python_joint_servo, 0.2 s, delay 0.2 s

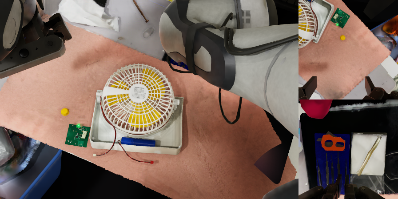R joints 36 45 -7 -93 8 137 32, 604 37 29, 1 0 -100, -13 -99 -1, 10. L joints 44 -9 -39 -152 -9 146 150, 419 344 144, 1 0 -100, -68 73 -1, 88. Camera 153 48 867, 34 8 -94, 32 -95 4
right.servo_j([0.621, 0.779, -0.125, -1.625, 0.145, 2.396, 0.553])
right.gripper.move(0.010)
left.servo_j([0.764, -0.151, -0.682, -2.659, -0.166, 2.551, 2.618])
left.gripper.move(0.088)

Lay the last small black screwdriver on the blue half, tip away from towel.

right.servo_j([0.623, 0.770, -0.127, -1.626, 0.141, 2.380, 0.557])
